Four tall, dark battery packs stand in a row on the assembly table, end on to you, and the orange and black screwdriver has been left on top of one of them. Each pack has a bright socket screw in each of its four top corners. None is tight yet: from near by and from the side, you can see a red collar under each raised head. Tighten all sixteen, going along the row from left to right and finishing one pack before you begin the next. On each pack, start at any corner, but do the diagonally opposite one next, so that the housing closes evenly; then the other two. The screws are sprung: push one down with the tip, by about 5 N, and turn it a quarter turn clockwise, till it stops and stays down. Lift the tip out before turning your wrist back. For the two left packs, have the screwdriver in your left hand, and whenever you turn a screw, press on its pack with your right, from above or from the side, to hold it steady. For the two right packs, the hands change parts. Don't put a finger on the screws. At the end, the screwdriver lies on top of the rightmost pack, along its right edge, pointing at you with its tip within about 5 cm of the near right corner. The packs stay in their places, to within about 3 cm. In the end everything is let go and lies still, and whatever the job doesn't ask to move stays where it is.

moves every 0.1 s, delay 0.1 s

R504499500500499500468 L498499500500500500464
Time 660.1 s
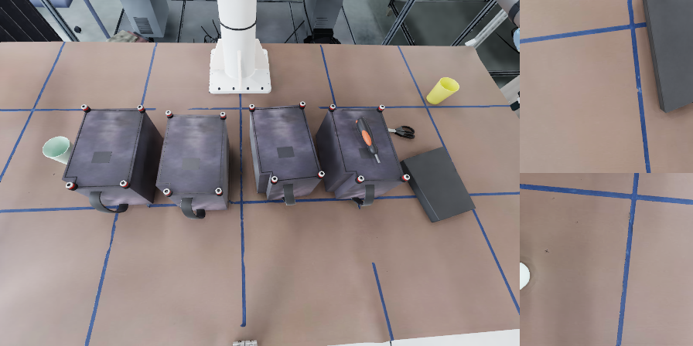C566 R298624339496600507401497485088 L706620362506600505400506508088

R508498501499498500468 L496499500500500499464
R529494502498492499468 L486496500500499497464
R548490504496486499490 L476494501500499495490
R572486506494479498480 L464491502500498493473
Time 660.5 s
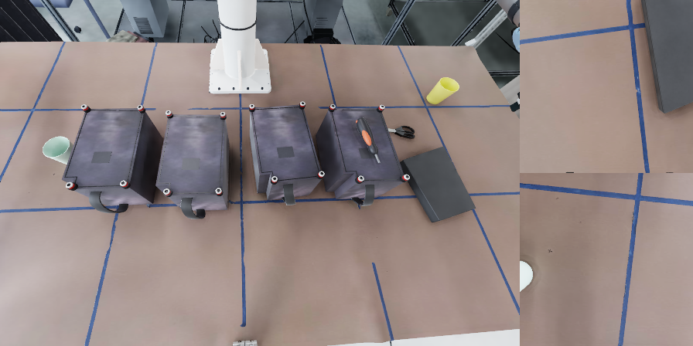C566 R302624339496600506402497482061 L704620361507600505400507507064

R591482507493474498495 L455488502500498491488
R604479508492471497500 L448486502500498490500
R612477509491469496500 L445485502499498490500
R615477510491468496500 L443484502498498490500
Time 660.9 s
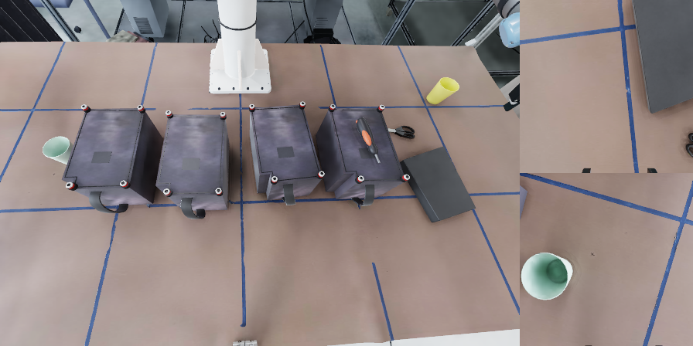C566 R323620341497600499408497461056 L693617362514599505401514506051

R617477511491468495500 L442484503497498491500
R618477511491468494500 L441485503496498491500
R619477511491468493500 L441485503495498492500
R620478511491468492500 L441486502494498492500
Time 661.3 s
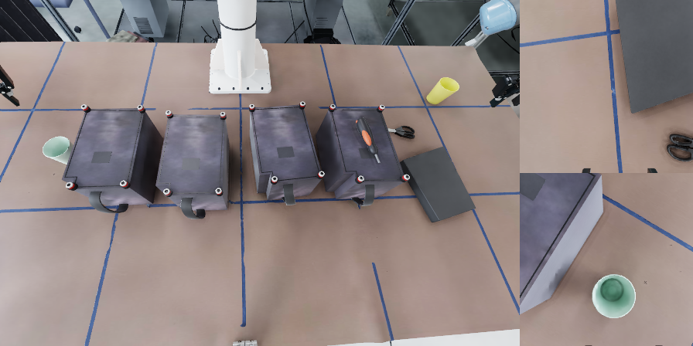C566 R351614343502600492421497438056 L679613362522598503402522504052

R620478511491468492500 L441486502494498493500
R620480511491468491500 L440487502493498494500
R620481511491468491500 L440488502492498494500
R620482512491468490500 L440489502492498495500
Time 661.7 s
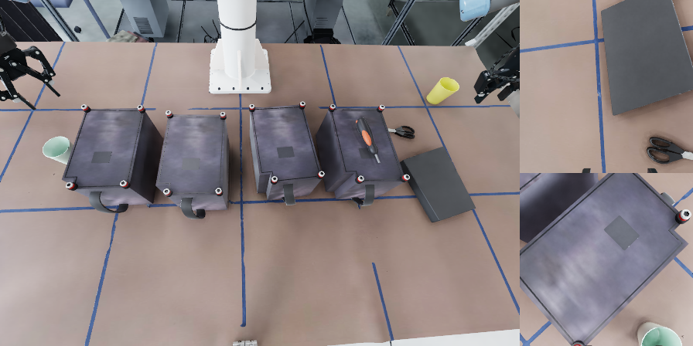C566 R380610346512598486440496420056 L665610362528596498404528501052

R621483512491469489500 L440490502491498496500
R621484512491469488500 L439491502491498497500
R621485512491470487500 L438492501490498498500
R621486512491470486500 L438493501490498499500
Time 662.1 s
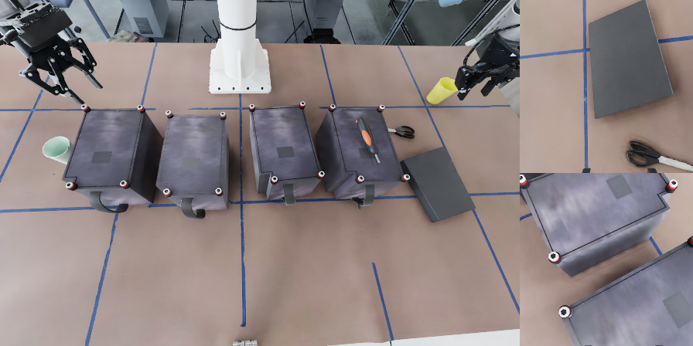C566 R409606348525596484462494407056 L650608362531595492405531497052

R621488512491470486500 L438494501490498500500
R621490512491471485500 L438495501489498502500
R622491512492471485500 L438496501489497502500
R622492512492472484500 L438497501489497504500
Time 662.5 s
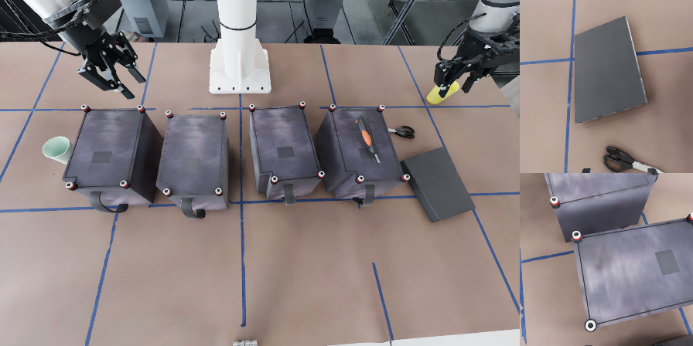C566 R437604351540591485485491402056 L636607363531594484405530493052

R622493512492472484500 L437498501489497504500
R622494512492473483500 L437499501489497506500
R621495512492473482500 L437499501489497506500
R621496512493474481500 L437500501489497508500
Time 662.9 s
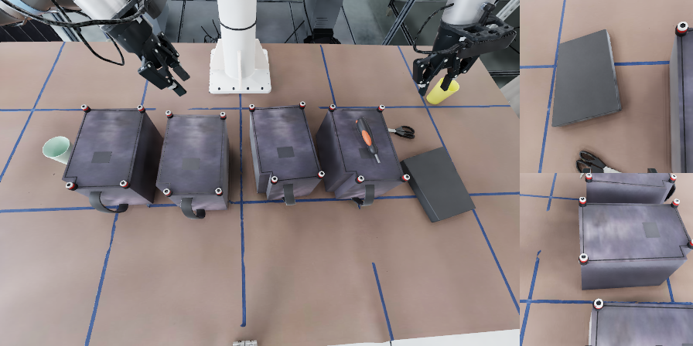C566 R467602354555583491507485401056 L621607363528593477404526488052

R621497513493474480500 L437501501489496509500
R621498513493475480500 L437502501490496510500
R621498513494475479500 L437503501490495511500
R621498513494476479500 L437503501490495511500
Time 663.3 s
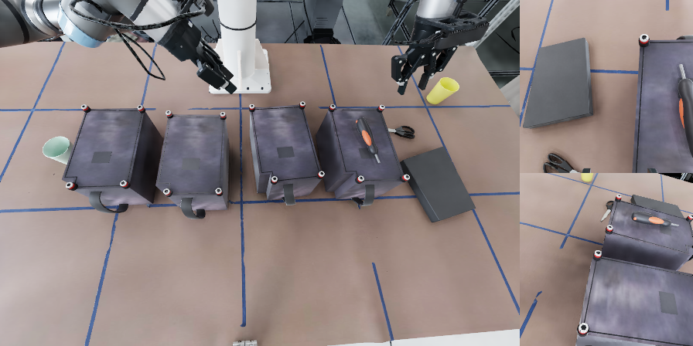C566 R496602356568573500524477406056 L606607363523592469403518483052

R621498513494477478500 L437503501491495512500
R613498513495479479500 L441503501492495512500
R605498512496481480500 L445502501493495512500
R581498510497485484500 L457502501495496510500
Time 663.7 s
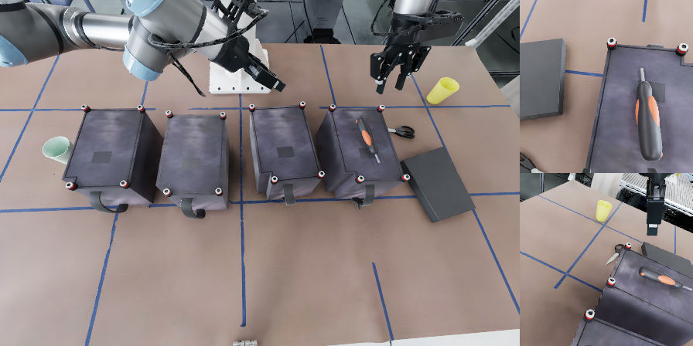C566 R524602359579560510536467413056 L591608363515592463403507478052

R559498508498489488500 L468501501496497507500
R536499505499493493500 L480500501497498505500
R520499503499496496500 L489500500498499503500
R510499502 L494500500
